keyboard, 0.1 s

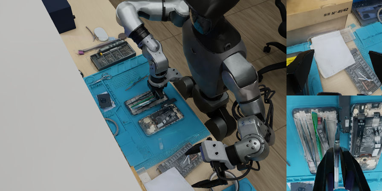R 50 806 582, 1 100 -2, 45 -2 -89, 7. L 130 698 270, -80 59 -6, -10 -3 99, 82. Camera 857, 0 81 59, 100 0 0

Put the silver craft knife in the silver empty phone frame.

R> f7 w3 x7
